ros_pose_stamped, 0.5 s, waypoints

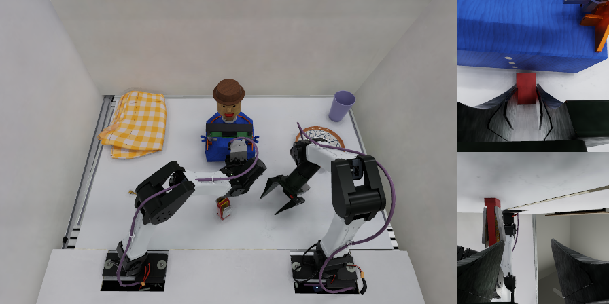R 184 -141 86, -43 56 -71, -80 -61 0, 69. L 365 -22 24, 87 10 -49, 11 -99 0, 26. Camera -139 -17 935, 53 2 -85, 1 -100 -2
right_pose: {position: {x: 0.1840, y: -0.1405, z: 0.0863}, orientation: {x: -0.827, y: 0.410, z: 0.344, w: 0.170}}
right_gripper: {position: 0.0687}
left_pose: {position: {x: 0.3648, y: -0.0222, z: 0.0238}, orientation: {x: -0.861, y: -0.049, z: -0.505, w: 0.029}}
left_gripper: {position: 0.0263}

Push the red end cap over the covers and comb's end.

right_pose: {position: {x: 0.1841, y: -0.1404, z: 0.0864}, orientation: {x: -0.827, y: 0.410, z: 0.344, w: 0.170}}
right_gripper: {position: 0.0698}
left_pose: {position: {x: 0.3392, y: -0.0249, z: 0.0552}, orientation: {x: -0.863, y: -0.041, z: -0.504, w: 0.025}}
left_gripper: {position: 0.0000}
